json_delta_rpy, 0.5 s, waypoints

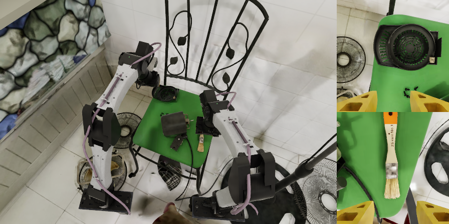R 291 -170 126, 15 -3 -99, -8 -100 1, 37. L 488 85 197, 39 -20 -90, -15 -98 15, 29. Camera -99 -21 919, 52 2 -86, 7 -100 1

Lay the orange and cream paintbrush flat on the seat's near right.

{"right": {"position": {"x": -0.4, "y": -0.8, "z": 3.8}, "rotation": {"roll": 0.6, "pitch": -0.6, "yaw": 0.2}, "grip": 0.41}, "left": {"position": {"x": -0.2, "y": 0.8, "z": -25.1}, "rotation": {"roll": 1.1, "pitch": 2.9, "yaw": 0.2}, "grip": 0.32}}
